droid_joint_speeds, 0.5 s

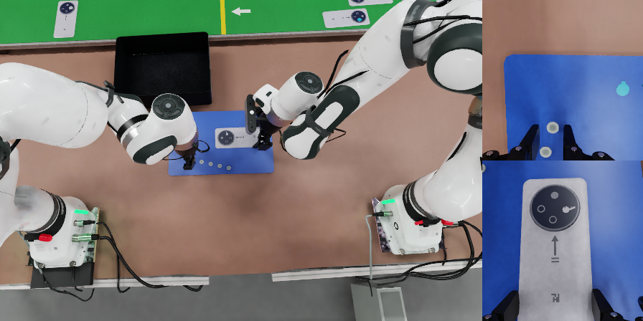R joints 27 28 27 -145 2 185 -42, 256 -73 9, 0 34 -94, 100 1 0, 73. L joints -91 13 22 -150 -13 163 -146, 181 139 29, 0 0 -100, 100 1 0, 27. Camera -158 -8 1029, 31 -1 -95, -4 -100 0

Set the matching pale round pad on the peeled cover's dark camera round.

[0.00, 0.00, 0.00, 0.00, 0.00, 0.00, 0.00, 0.34, 0.05, 0.08, -0.07, 0.02, -0.09, 0.05, 0.07, 0.71]
